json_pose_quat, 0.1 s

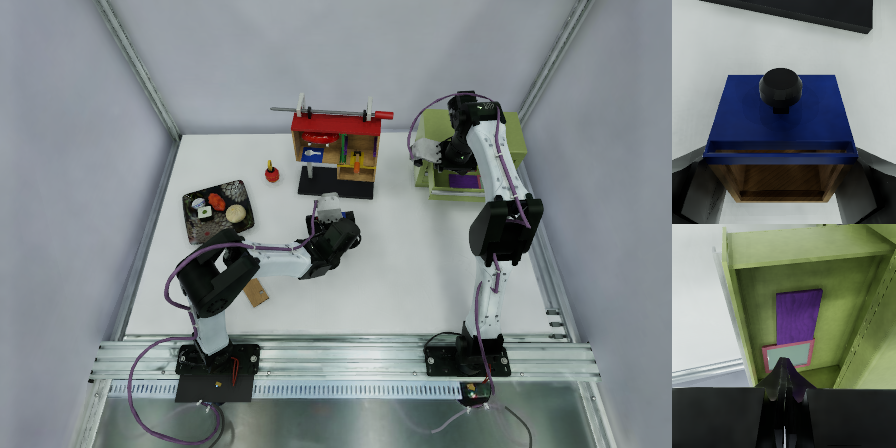R 449 -316 182, 20 -1 -98, 98 -6 20, 0. L 342 18 60, 88 -5 -48, 2 -99 15, 74. Camera -174 2 951, 51 1 -86, 1 -100 -1
{"right": {"position": [0.449, -0.316, 0.182], "rotation": [0.074, 0.724, 0.682, 0.071], "gripper": 0.000}, "left": {"position": [0.342, 0.018, 0.060], "rotation": [0.059, 0.858, 0.049, 0.508], "gripper": 0.074}}

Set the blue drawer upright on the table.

{"right": {"gripper": 0.001}, "left": {"position": [0.371, -0.030, 0.082], "rotation": [0.077, 0.798, 0.019, 0.598], "gripper": 0.032}}
